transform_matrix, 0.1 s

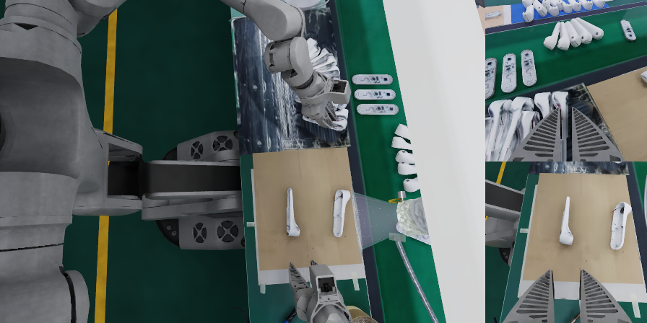R 281 -282 82, -1 34 -94, 100 3 0, 49. L 433 138 40, 53 -20 -82, -35 -94 0, 17. Base. Camera 129 -138 845, 1 20 -98, 100 -7 0
right matrix: -0.028 1.000 -0.008 0.281 0.939 0.029 0.343 -0.282 0.344 0.002 -0.939 0.082; gripper: 0.049
left matrix: 0.770 -0.349 0.534 0.433 -0.285 -0.937 -0.202 0.138 0.571 0.003 -0.821 0.040; gripper: 0.017
base: 0.000 0.000 0.000

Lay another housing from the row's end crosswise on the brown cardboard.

right matrix: -0.028 1.000 -0.008 0.281 0.939 0.029 0.343 -0.282 0.343 0.002 -0.939 0.082; gripper: 0.050
left matrix: 0.770 -0.350 0.533 0.433 -0.285 -0.937 -0.204 0.137 0.571 0.005 -0.821 0.038; gripper: 0.000
